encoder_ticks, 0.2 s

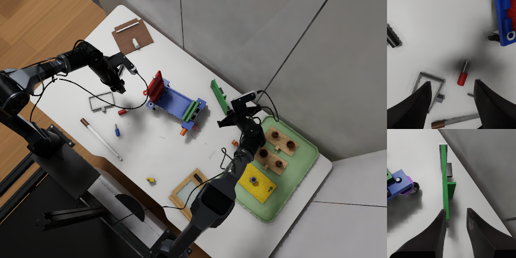R joints 3 134 -106 45 47 -86, 544 -148 118, 36 57 -74, 88 -47 7, 26. L joints -5 102 -66 -11 57 8, 326 242 134, 2 -17 -98, -13 -98 17, 52. Camera 204 -239 1191, 16 14 -98, 64 -77 0
2081,3567,844,2563,2588,1069,26,1987,3204,1301,1926,2697,2136,52

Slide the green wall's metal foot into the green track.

2075,3592,823,2613,2644,1036,26,1946,3180,1322,1957,2663,2215,52
